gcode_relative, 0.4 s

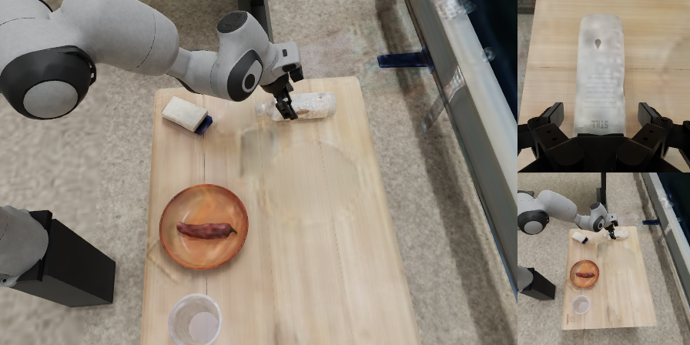R 692 332 50, 43 0 -90, 0 -100 0, 85. Camera 558 -309 931, 3 45 -89, 100 -8 -1

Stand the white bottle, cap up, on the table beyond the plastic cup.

G91 G1 X6.1 Y-0.6 Z-12.5
